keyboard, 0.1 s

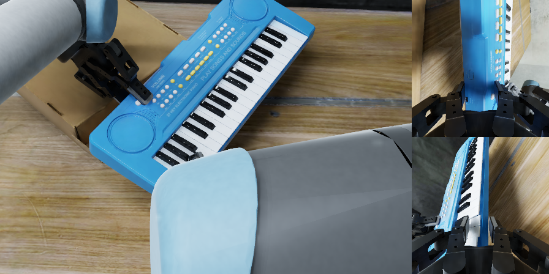R -4 671 440, -11 37 92, 49 83 -27, 30. L -109 651 562, 69 62 -38, 52 -79 -34, 40. Camera 794, 0 80 60, 100 0 0

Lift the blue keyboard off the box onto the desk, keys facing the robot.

R> a4 s6 e3 x1 L> d3 s1 e3 x37
